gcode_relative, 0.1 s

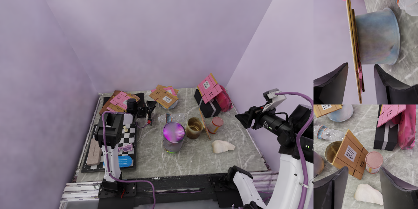R 220 -313 347, 90 26 -34, 28 -96 0, 48. L 492 80 105, 28 -94 -20, -7 19 -98, 40. Camera -82 72 826, 63 -1 -78, -5 -100 -3

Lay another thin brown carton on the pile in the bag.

T1 G91 G1 X0.0 Y0.0 Z0.0 A0.0 B0.0 C0.0 S47.7
T2 G91 G1 X0.3 Y-1.2 Z-0.3 A-0.1 B-0.2 C-0.2 S39.7
